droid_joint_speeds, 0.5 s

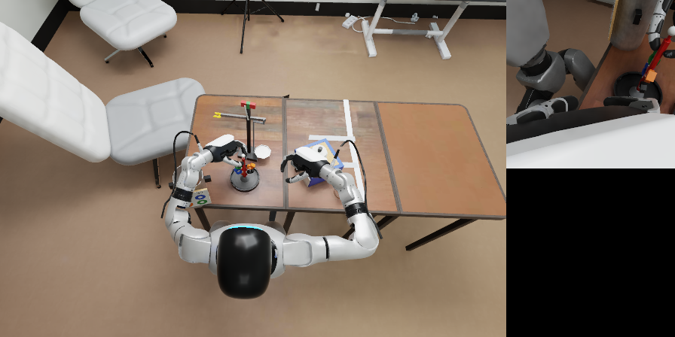R joints -15 -85 30 -4 29 -16 31, 298 -123 182, -30 73 -62, 92 40 3, 29, tips -20 114 170, -21 154 174, -20 111 95, -39 113 88, -57 125 83. L joints -22 33 -14 2 11 11 -48, 367 31 155, -26 -72 -64, 93 -37 4, 11, tips 5 123 166, 5 146 168, 13 112 98, 34 115 95, 53 125 92. Camera -173 -20 1067, 49 1 -87, 4 -100 0

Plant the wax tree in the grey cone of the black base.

[0.00, 0.00, 0.00, 0.00, 0.00, 0.00, 0.00, 0.66, 0.000, 0.000, 0.000, 0.000, 0.000, 0.000, 0.000, 0.000, 0.000, 0.000, 0.000, 0.000, 0.000, 0.000, 0.000, 0.02, -0.01, -0.01, 0.03, 0.01, -0.04, 0.03, 0.99, 0.000, 0.000, 0.000, 0.000, 0.000, 0.000, 0.000, 0.000, 0.000, 0.000, 0.000, 0.000, 0.000, 0.000, 0.000]
